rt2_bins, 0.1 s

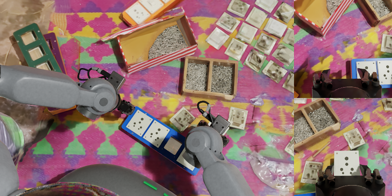R 466 -49 104, 42 -5 -91, -8 -100 1, 64. L 373 260 119, 28 0 -96, 0 -100 0, 70. Camera 118 -9 1304, 25 17 -95, 55 -83 0

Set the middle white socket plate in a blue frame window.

0 123 132 128 128 128 128 152 128 128 128 128 128 128 72
